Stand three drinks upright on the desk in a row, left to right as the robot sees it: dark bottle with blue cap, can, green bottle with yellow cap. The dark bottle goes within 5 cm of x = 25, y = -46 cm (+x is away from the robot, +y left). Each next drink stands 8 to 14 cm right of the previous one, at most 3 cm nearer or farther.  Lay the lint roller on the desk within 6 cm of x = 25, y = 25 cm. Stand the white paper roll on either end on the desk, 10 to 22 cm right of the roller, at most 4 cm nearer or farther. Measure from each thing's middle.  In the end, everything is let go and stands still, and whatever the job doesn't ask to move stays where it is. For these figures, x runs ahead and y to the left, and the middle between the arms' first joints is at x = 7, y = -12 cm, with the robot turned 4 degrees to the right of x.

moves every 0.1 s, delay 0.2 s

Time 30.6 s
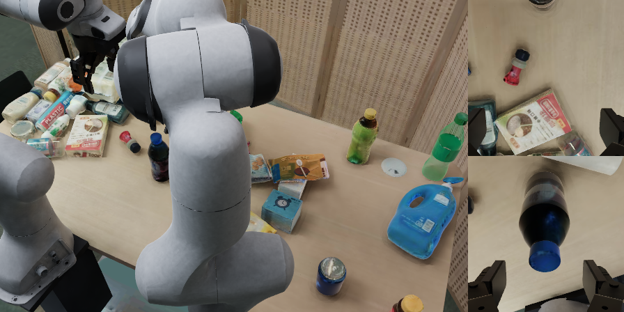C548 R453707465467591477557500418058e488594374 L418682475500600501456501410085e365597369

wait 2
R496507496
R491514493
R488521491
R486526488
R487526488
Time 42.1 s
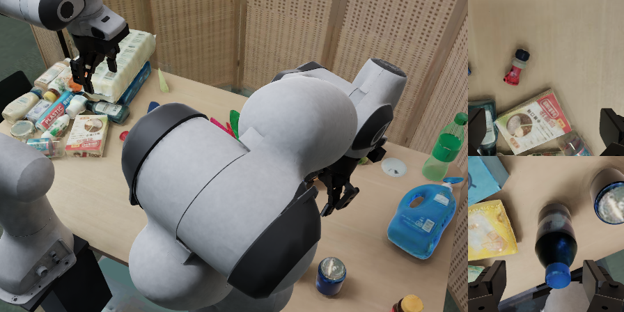C548 R546699404474595484557502418058e497591326 L418682475500600501456501410085e365597369

R552497592503498492500
R554498592504497492500
R554497593504497492500
R553496593505497492500
R553495594505497492500
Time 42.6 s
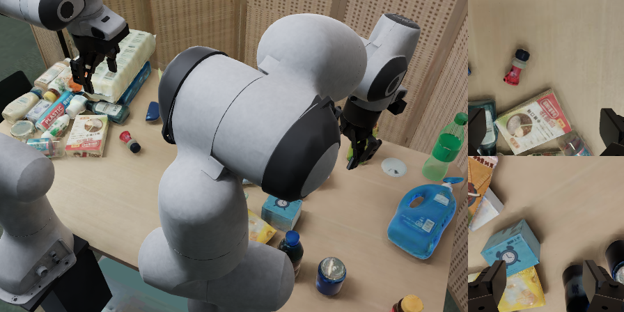C548 R563696430484598490556500417058e503590348 L418682475500600501456501410085e365597369

R553495595505497492500
R553498595505497493500
R553501594505497494500
R548511586504497496500
R543519577503497497500
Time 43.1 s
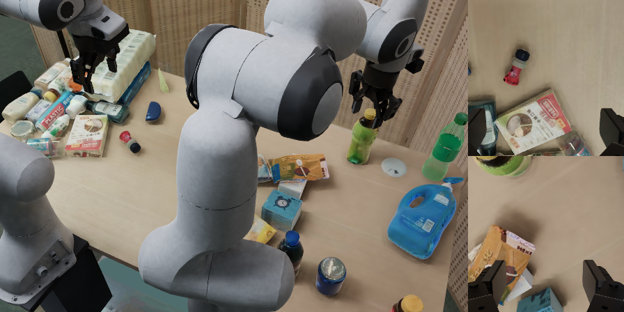C548 R583692462497600497556499417058e510597375 L418682475500600501456501410085e365597369

R529527557502497499500
R517532541
R508523528501497501500
R503512521502497501500
R500502518503498501500
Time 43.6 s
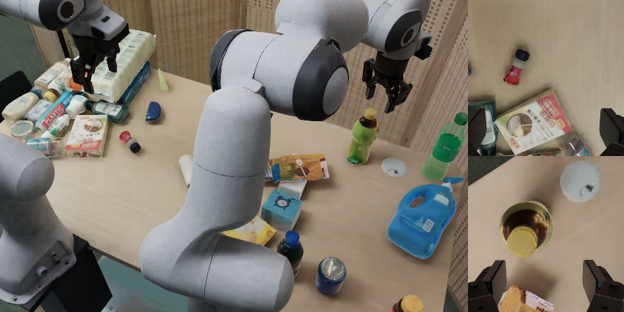C548 R594700477501600498556497417058e515607390 L418682475500600501456501410085e365597369

R499497517504498502500
R498497516504498502500
R498498515503498502500
R498500513502498501500
R499502509
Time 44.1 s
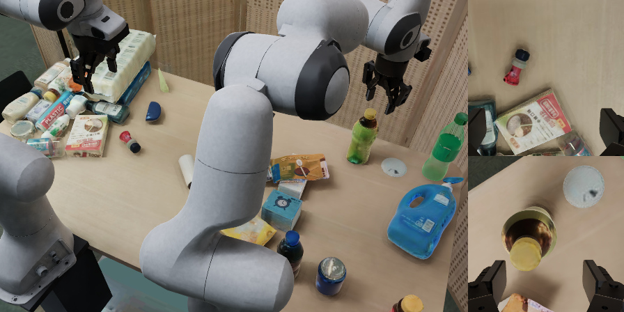C548 R595701479501600499557499418058e517610393 L418682475500600501456501410085e365597369

R500503505
R500502501
R501501499
hold
R499498499
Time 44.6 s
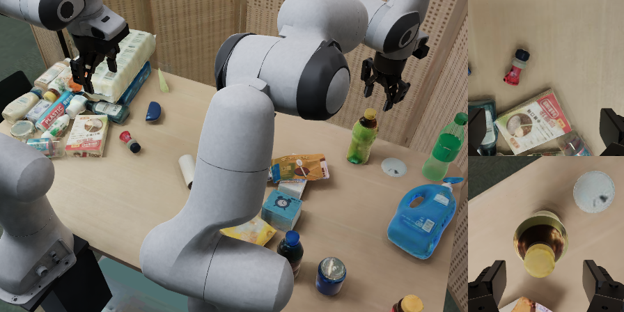C548 R595702482500600500558500418058e517611394 L418682475500600501456501410085e365597369

R499498499
R498499499
R498499499
R498499498
R498499498
R498499498
R498499498
R498499498
R498499498
R498499499
R499499499
hold
R497507500
R494515500
R493523500
R494529501
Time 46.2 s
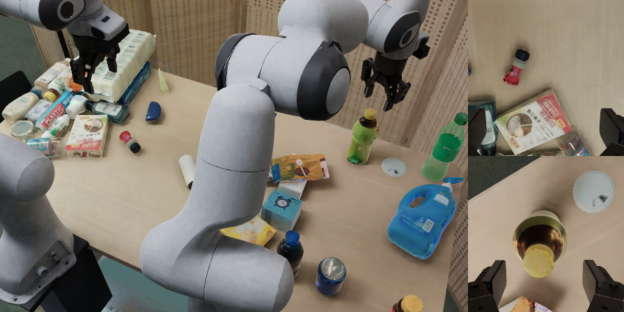C548 R594702482500600500558500419058e517611394 L418682475500600501456501410085e365597369

R498530502
R502529504
R504525504
R505520505
R505514505502501498500
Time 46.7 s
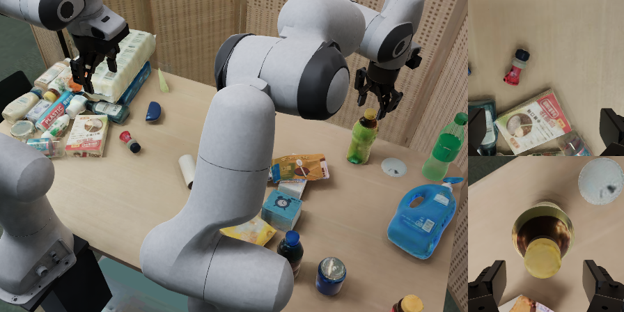C548 R591710481498600498558499419058e517612395 L418682475500600501456501410085e365597369

R505510505502501498500
R505508505502501498500
R505507505503501498500
R505507505503501498460
R505507505502501498460
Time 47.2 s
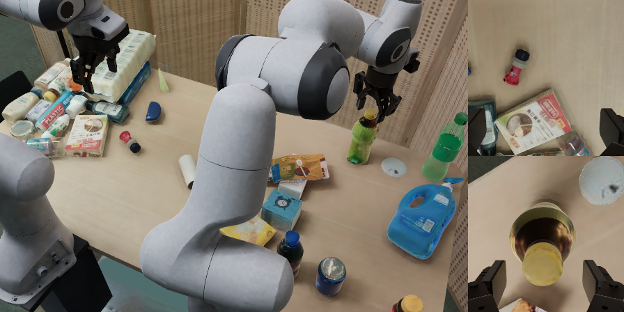C548 R591712481498600498558499419058e517612396 L418682475500600501456501410085e365597369

R504507503501500499460
R503506502501500499460
R502504502501500499462
R501501501500500500471
R500501500500500500472
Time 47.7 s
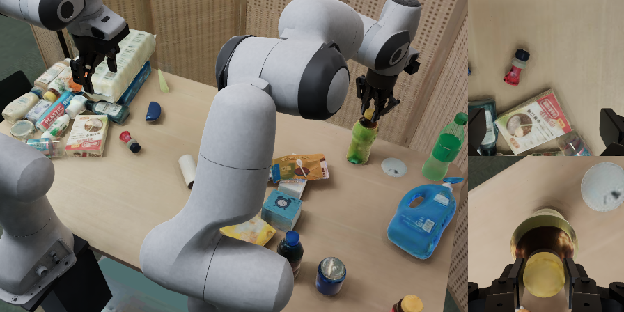C548 R592713482500600499558500419029e517613396 L418682475500600501456501410085e365597369

R500501500500500500472
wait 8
R500492500
R500483500
R500466498
R500450497
R498432483
R495420467
R492425440
R488436419
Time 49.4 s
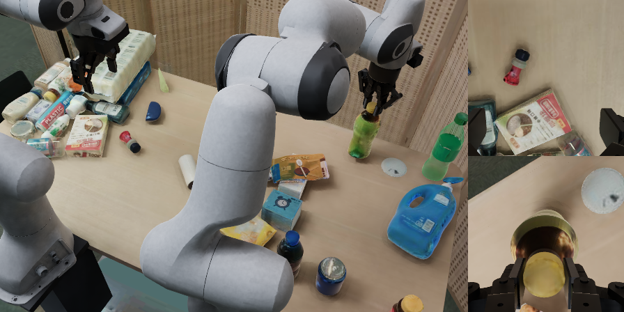C548 R593704482500600502558501419028e516609391 L418682475500600501456501410085e365597369

R483456402
R478472393
R475483392
R475487394
R475489397
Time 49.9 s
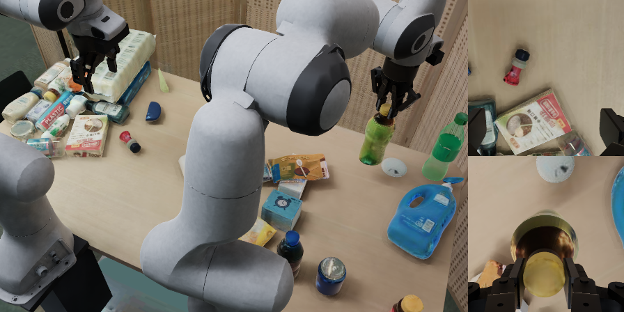C548 R592690454500600499556499417028e511596371 L418682475500600501456501410085e365597369

R476489399502497499490
R476489401502497499490
R476489402503497499490
R477489403503497499490
R477490404503497499490
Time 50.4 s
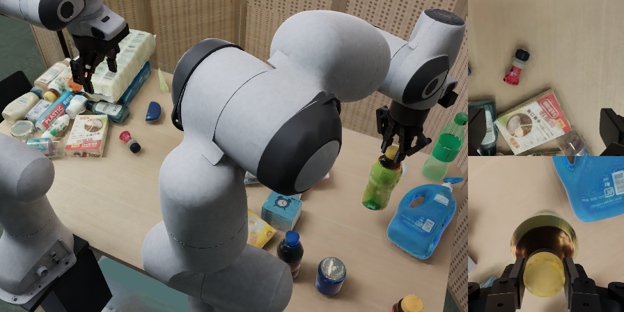C548 R587690418499600497556498417028e502590344 L418682475500600501456501410085e365597369

R477496405503497499490
R476502406502497500490
R476516416502497500490
R477528426501497500490
R481537451501496500490
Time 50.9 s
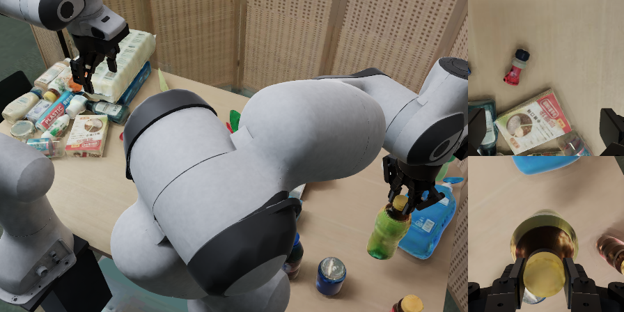C548 R584691384500600499555499417028e491592321 L418682475500600501456501410085e365597369

R486543473501496499490
R491539489501496499490
R495534496500497499490
R499524498500497499490
R502516498499497499490
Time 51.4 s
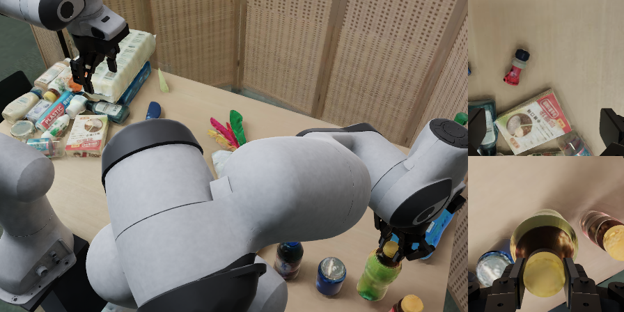C548 R579705371499600501556501417028e485594314 L418682475500600501456501410085e365597369

R502511497499497499490
R502508497499497499490
R501507498499497500490
R501507498499497500490
R501507498499497500490
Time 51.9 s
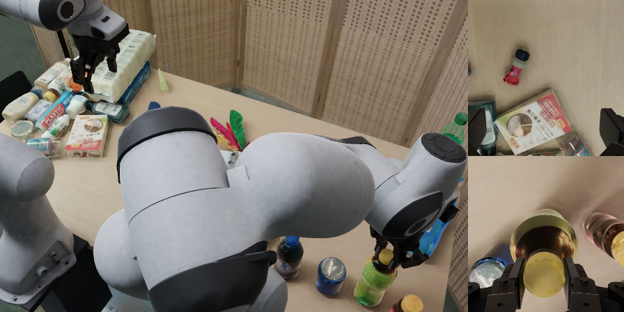C548 R579711371500600501555501417028e488593317 L418682475500600501456501410085e365597369

R500507499499497500490
R500505500499496500490
R500503500500496500490
R500501500500496499490
R500500500500497499490
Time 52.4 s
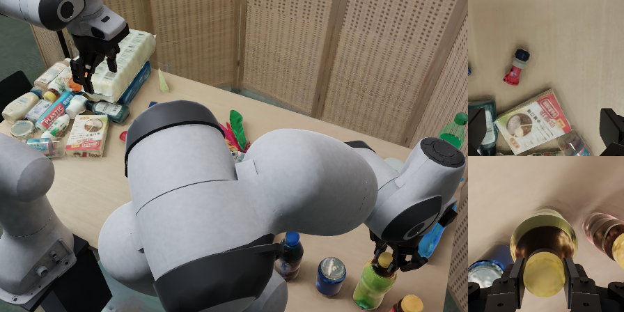C548 R579714371499600500556500417028e490592319 L418682475500600501456501410085e365597369

R499499500500497500490
hold
hold
R499499499500498500530
R499499498499499500530
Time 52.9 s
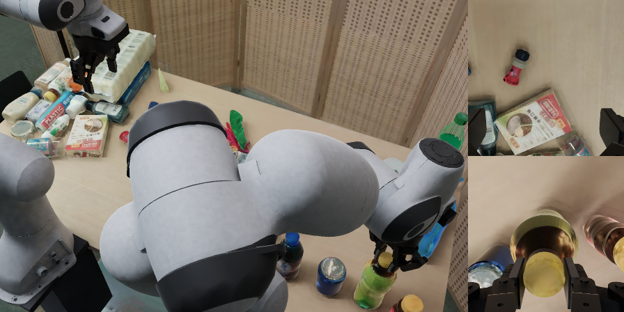C548 R579714371500600500557500418028e490592318 L418682475500600501456501410085e365597369

R498499499499500500530
R498500499499500501523
R497501499499501501515
R497501498499501501506
R497502498
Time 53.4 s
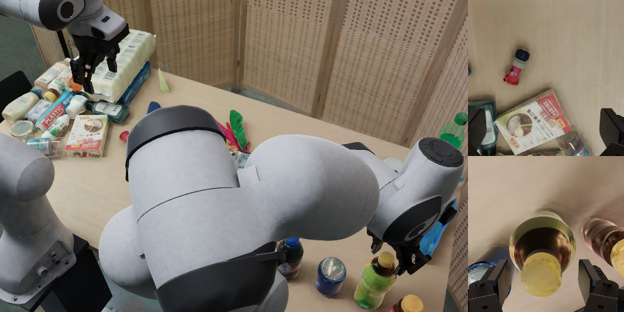C548 R580713371501600501558500419055e490593317 L418682475500600501456501410085e365597369

R497501499
R498501499
hold
hold
hold
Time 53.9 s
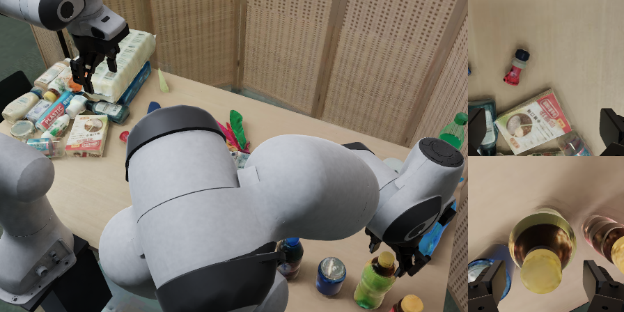C548 R579713371500600500558500419058e490593317 L418682475500600501456501410085e365597369

hold
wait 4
R500490500 L509504495500498500500
R500480500 L518507489500497500500
R501464500 L533513480499493501500
R503450500 L546518473499489500500
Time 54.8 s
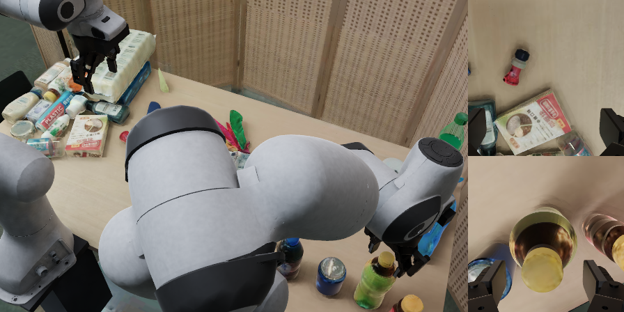C548 R579713371500600500558500418058e489593316 L418682475499600501456501410085e366597369

R504443499 L560523467499483501500
R503441499 L568528464499479501500
R501450500 L573530461499474502500
R500459501 L575532460499470502500
R499475502 L576532460499467503500
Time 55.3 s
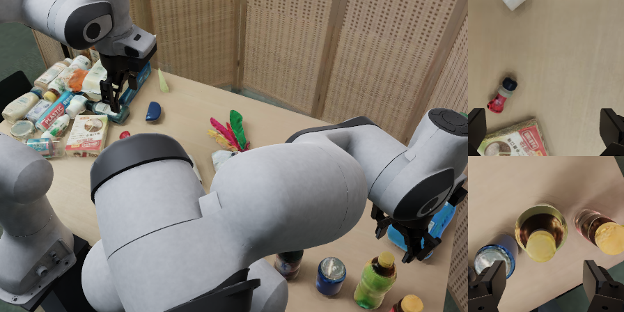C548 R579697370501600498558498419058e483596310 L436689463497600499472499404085e369596370

R498486503502500502500 L578530461498466503500
R498494504502500503500 L580529462498465503500
R498497504502500503500 L582529462497465503500
R499497504502500503500 L583530461497466503500
R499497504502500503500 L584531461497467503500
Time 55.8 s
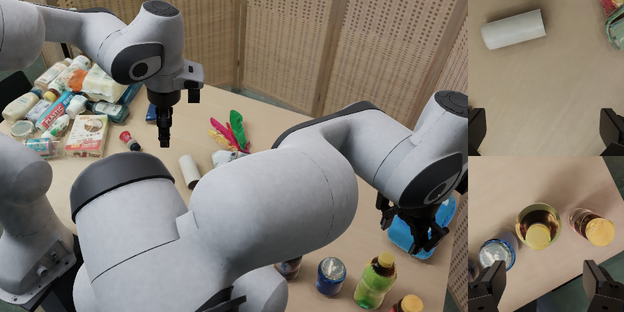C548 R579689370502600498558497419058e480598307 L463701445491600499517500401085e381592380

R501497503 L582533463497470502500
R502498502 L579536466497473503500
R502499500 L569539472497479502500
R502501499 L560541476496483501500
R501501499 L542541484495488500500
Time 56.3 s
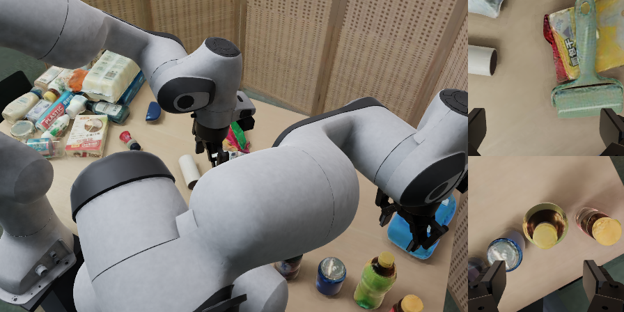C548 R579688371500600501558500418058e480598307 L486711431488599496548503412085e396590396

L528539490496492499500
L518527494497495499500
L513515497498497499500
L512505499
L511500501
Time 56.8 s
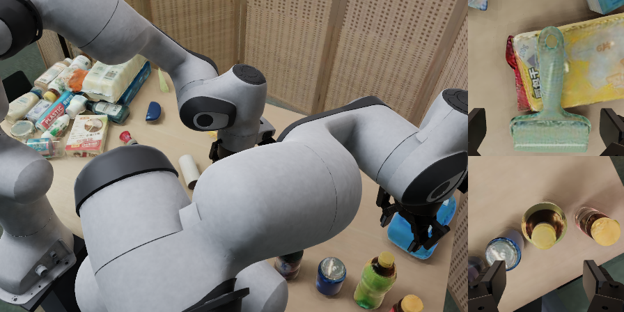C548 R579689371500600500558500419058e481597308 L496725425486599491558500418085e407594415

L510500502
L509500502
L508501501
L505502500
L503502500
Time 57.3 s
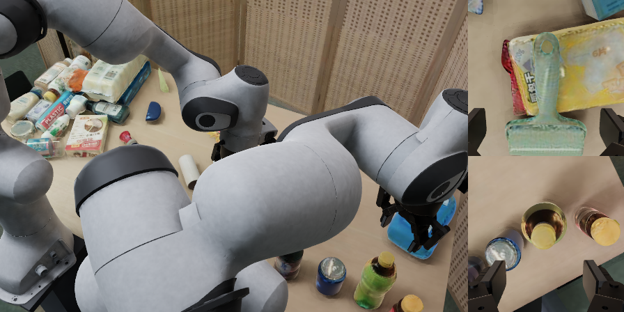C548 R579689371500600500558500419058e481597308 L498724425488599491559500419085e408594417

L501502500
hold
hold
hold
hold
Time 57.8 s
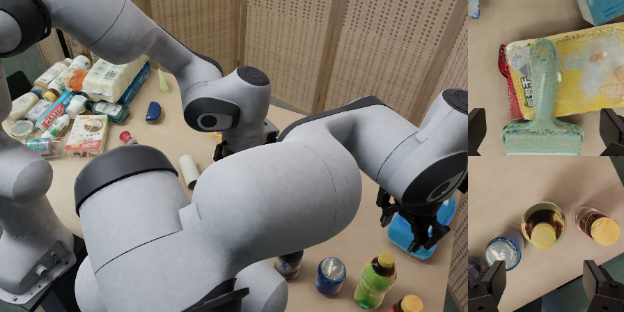C548 R579689371500600500558500419058e481597308 L499725425488599491559499419085e409595418

L500510501501500500465
L501522501501501500465
L500533500500500500469
L498540498499500500478
L497539497498500500489
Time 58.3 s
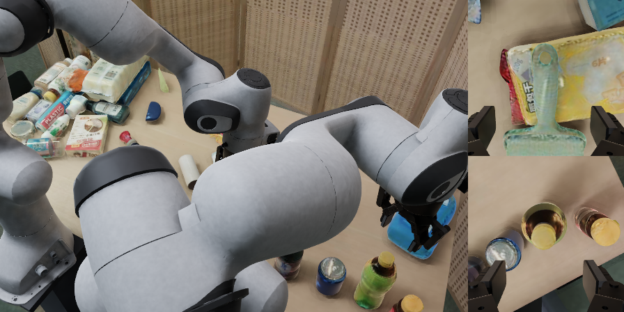C548 R579688371500600500558500419058e480597308 L499728426488599493558501419061e411596421

L496535496
L496527496
L496519497
L497511498
L497505499
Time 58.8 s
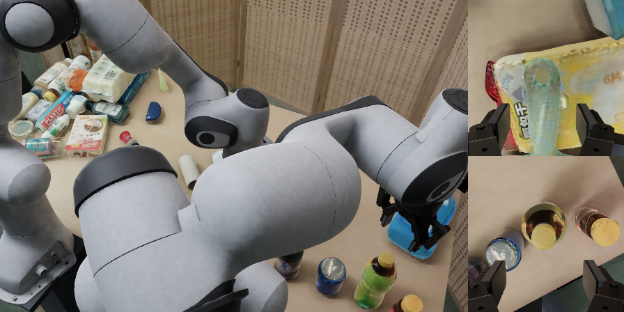C548 R579688371500600500558500419058e480597308 L499740425488599491558500419050e417601427

L497501500
L497500501
L497499501501500500460
L497499501501500500460
L497499501501500500460
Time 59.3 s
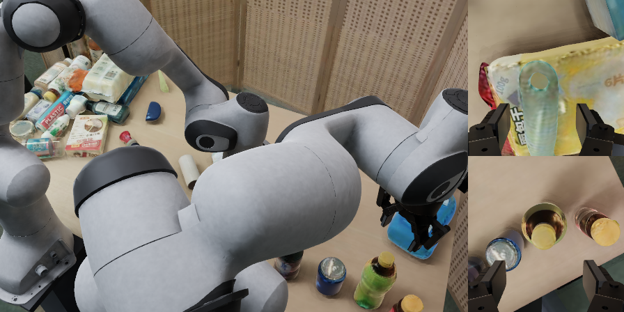C548 R579688371500600500558500419058e480597308 L499742425488599491558499419046e418602429

L497499500501500500463
L497499501501500500473
L498499501501500500476
L498499501500500500476
L498499500500500500476
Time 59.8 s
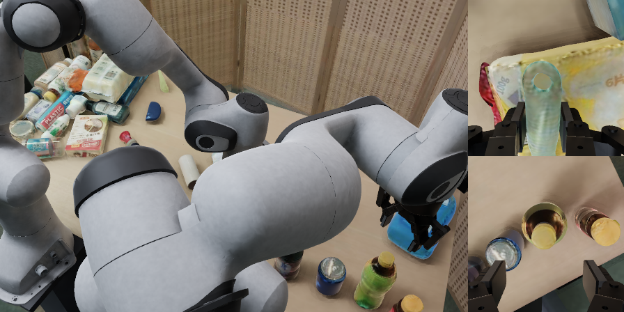C548 R579688371500600500558500419058e480597308 L498742425488599491558500419024e418602429

L498499501
hold
hold
hold
hold
hold
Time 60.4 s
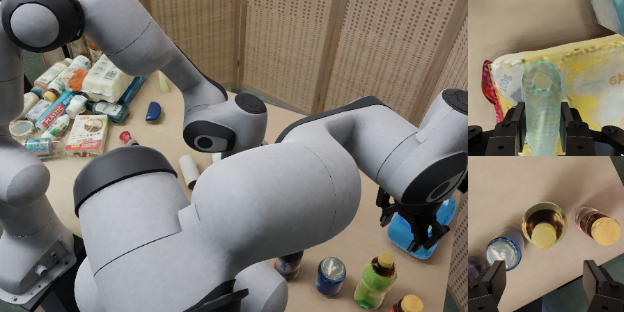C548 R579688371500600500558500419058e480597308 L498742425488599491558500419024e417601427

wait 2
L501489499
L501480499
L496464501
L489452504499500501490
L467451517498499503490
L447456528498498503490
L427472538497496504490
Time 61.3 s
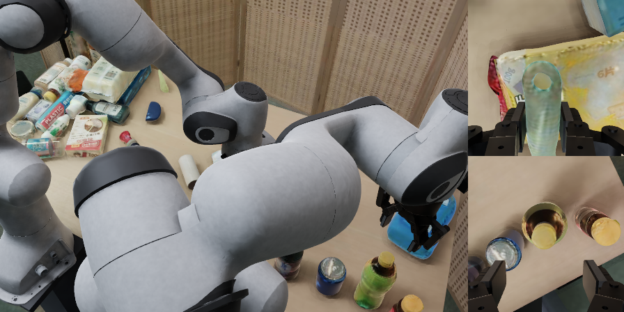C548 R579688371500600500558500419058e480597308 L498732426489599490560498420024e411597421

L415486544497495505490
L410497544496494505490
L411503543494493505490
L412505539493492506490
L414506535492492506490
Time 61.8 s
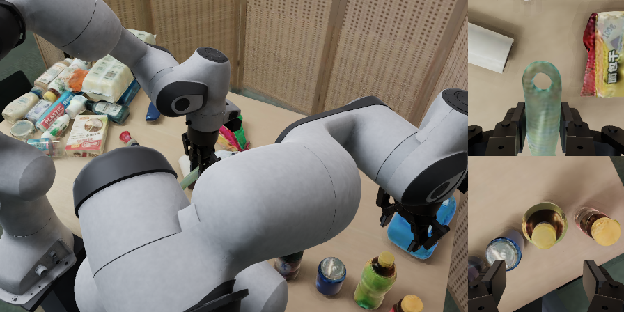C548 R579688371500600500558500419058e480597308 L470726444486598485567498426024e399590408

L414506529492492506490
L414506524491492505490
L412506518491492506490
L410506515492492506490
L408506511492493507490
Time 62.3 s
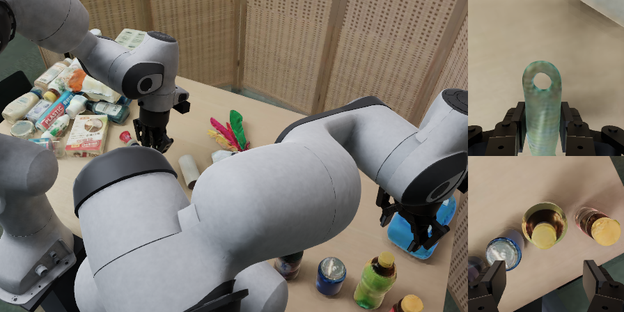C548 R579688371500600500558500419058e480597308 L437729457483595474577497436024e393589405

L407505507492494507490
L406506505493495507490
L406507503493495507490
L411511502494496506490
L416515502494497505490
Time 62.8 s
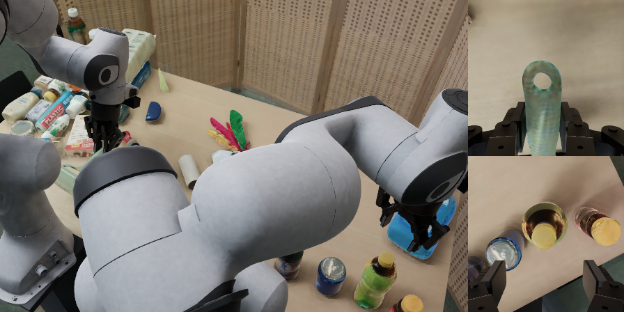C548 R579688371500600500558500419058e480597308 L403733462479591465584499446024e389589406

L433525502495498504490
L449534502496499502490
L471539501496501501490
L486540500496502500490
L496534500496502500490
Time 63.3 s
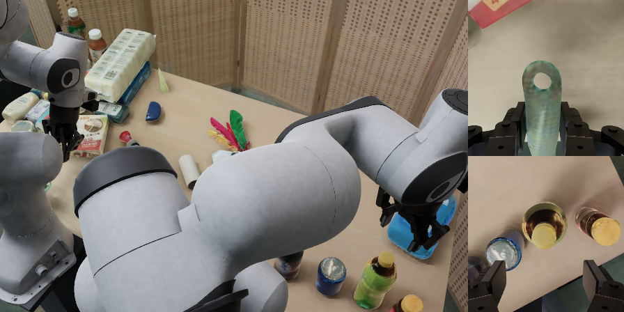C548 R579688371500600500558500419058e480597308 L377739463477589462587501450024e385589413

L499526501497501501490
L499520503497500501490
L497516505
L497514506
L496514506
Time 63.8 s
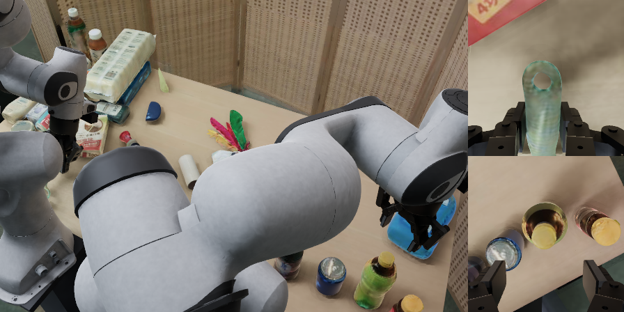C548 R579688371500600500558500419058e480597308 L377747461477589460586499449024e383591423

L497514505
L497514504
L497512504
L497510504
L497508504
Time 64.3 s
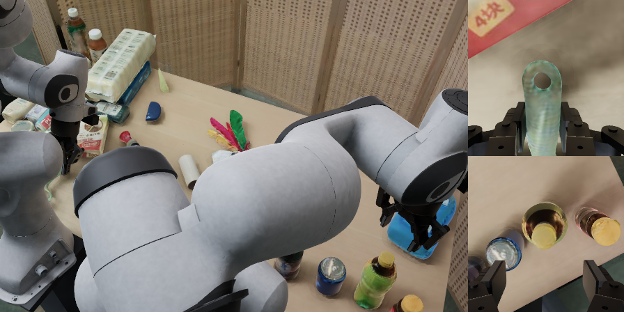C548 R579688371500600500558500419058e480597308 L377750462477589460586499449024e382592427

L496507504
L496507504
L497506503
L498505502
L499503501
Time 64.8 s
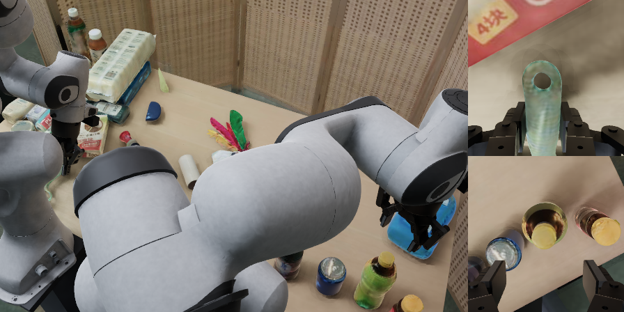C548 R579688371500600500558500419058e480597308 L376751462477588460586500449024e382593429

hold
hold
L500498499
L500497499
L500497499
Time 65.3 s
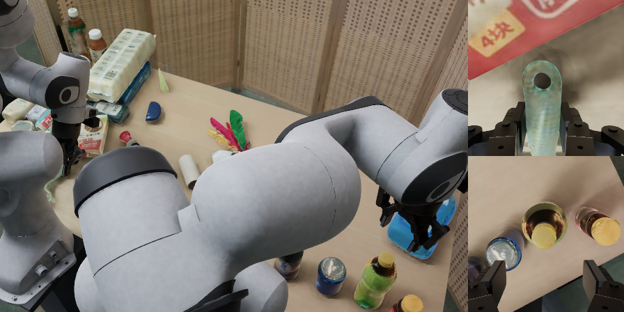C548 R579688371500600500558500419058e480597308 L376753463477588459586499450024e381594432

L500497499
L500497499
L500497499
L500498499
L500498499
L500498499
L500498499
L500498498
L500499498
L501499497
L501500498
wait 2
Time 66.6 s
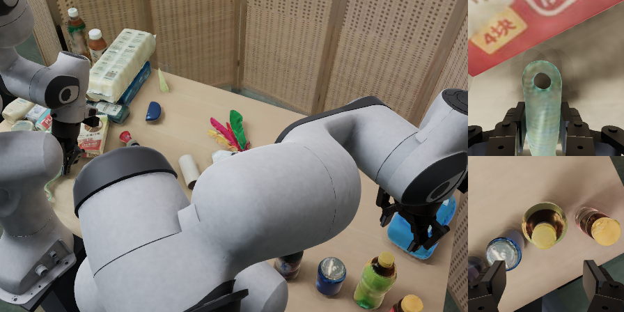C548 R579688371500600500558500419058e480597308 L376752463476588459586500449024e381594431

hold
hold
L500500500500500500526
L500500500500500500526
L500500500500500500526
L501500500500500500517
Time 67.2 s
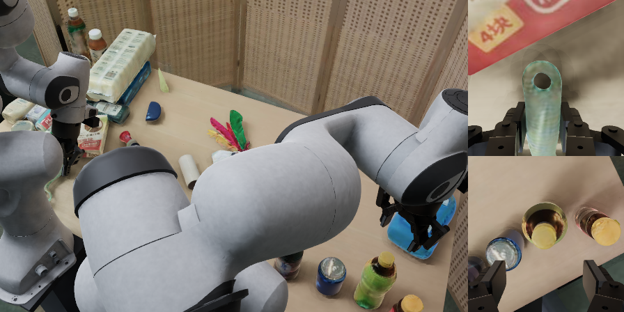C548 R579688371500600500558500419058e480597308 L376752463476588459586500449028e382594431

L501500500500500500508
hold
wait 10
L501490502
L503479505
L511464510499504497500
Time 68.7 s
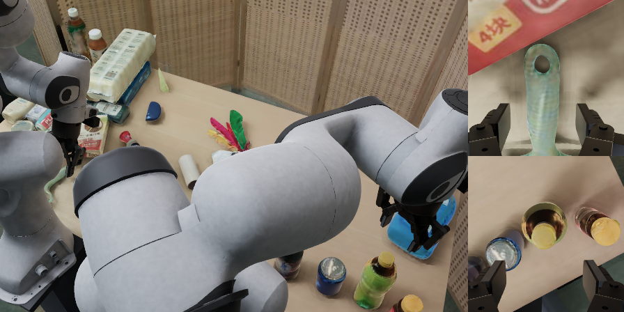C548 R579688371500600500558500419058e480597308 L376752462476588459586500449050e382593429

L518451515498508494500
L538449518495520485500
L554452519493530477500
L566466517491539470500
L571478515490545466500
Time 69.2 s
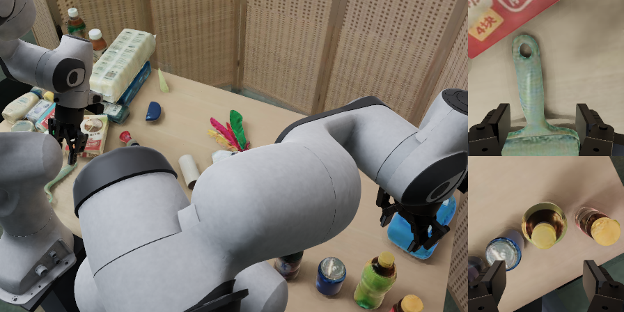C548 R579688371500600500558500419058e480597308 L383739466478588457580491441050e385591420

L569490513489548464511
L567497512489549463511
L564502513490549462520
L564505514491549461512
L565506514493549460522
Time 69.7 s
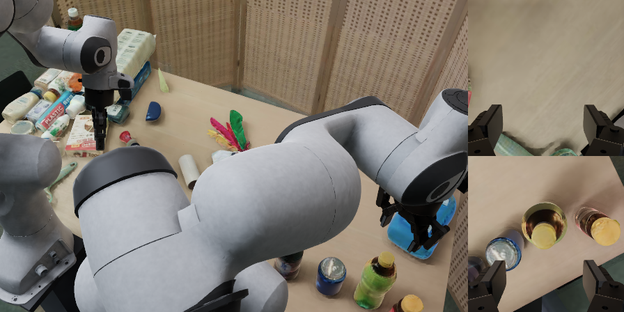C548 R579688371500600500558500419058e480597308 L409730469490590457525460412062e389590415

L566507515494549460513
L568507515497549460512
L571507516498548460500
L575510515500546461500
L579513515501544461500
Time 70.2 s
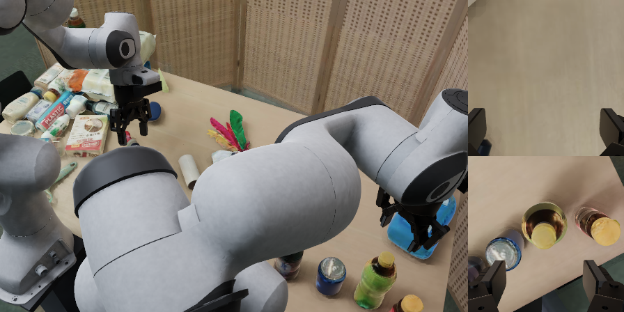C548 R579688371500600500558500419058e480597308 L436730471506588453442464426085e392592424

L573520512502536467500
L566526509502528473500
L546532504501517482500
L531535501500509488500
L517528504500504492500
